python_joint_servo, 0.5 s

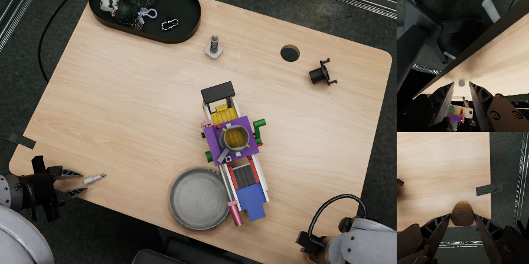R joints -14 -35 -54 -117 135 -6 -41, 176 -215 46, 0 1 -100, -14 -99 -1, 45. L joints -45 29 107 -81 155 26 22, 157 323 18, 45 -54 -71, 77 64 0, 29. Camera 93 23 937, 27 9 -96, 33 -95 0
right.servo_j([-0.244, -0.609, -0.936, -2.045, 2.351, -0.102, -0.722])
right.gripper.move(0.045)
left.servo_j([-0.783, 0.503, 1.864, -1.419, 2.707, 0.459, 0.383])
left.gripper.move(0.029)

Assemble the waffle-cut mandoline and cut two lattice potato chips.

right.gripper.move(0.000)
left.servo_j([-0.824, 0.531, 1.883, -1.400, 2.724, 0.444, 0.392])
left.gripper.move(0.030)
